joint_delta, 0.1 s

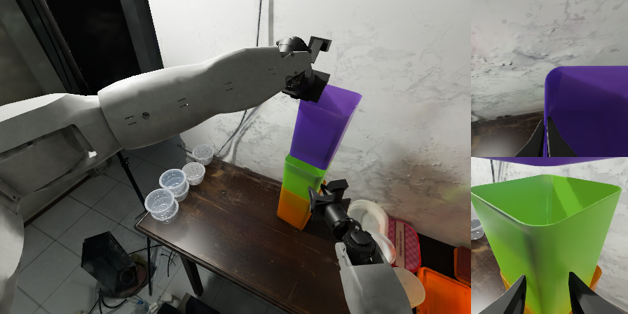R joints 9 -6 2 111 -5 -21 6, 602 -191 258, 97 18 -17, 18 -98 0, 38. L joints 85 25 -81 -91 109 40 -40, 713 -132 525, 63 -45 -63, -59 -81 0, 2. Torso joints -127. Base. Camera 156 60 832, 71 0 -70, 0 -100 0

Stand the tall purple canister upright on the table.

R500500500500500500500501 L500500500500500500500498 B500500500
